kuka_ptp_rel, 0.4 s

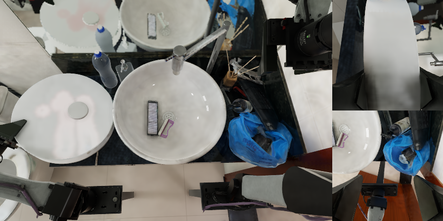R joints -12 87 110 -89 -5 -11, 272 -278 428, 41 1 -91, 1 -100 0, 84. L joints 72 157 97 -81 84 62, 258 493 106, 92 -39 -7, -1 -20 98, 65. Camera 20 0 811, 37 -3 -93, -3 -100 2

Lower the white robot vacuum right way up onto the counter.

R: GRIP(84.8)
L: PTP_REL {A1 0.02, A2 -0.08, A3 -0.13, A4 0.32, A5 0.30, A6 -0.27}
L: GRIP(23.5)
